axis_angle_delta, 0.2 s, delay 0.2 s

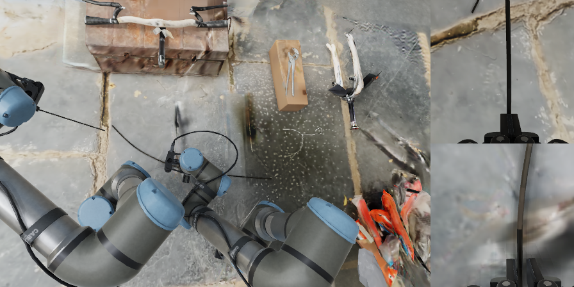R 256 21 22, 1 0 -100, 99 11 1, 13. L 264 541 315, 0 0 -100, -100 0 0, 3. Camera 131 43 1131, 24 -9 -97, 28 -95 16

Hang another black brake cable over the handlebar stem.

right position: 0.0 0.0 -0.4; gripper: 1.3
left position: 0.0 0.0 0.0; rotation: -0.45 -0.03 0.89 0.1; gripper: 0.0
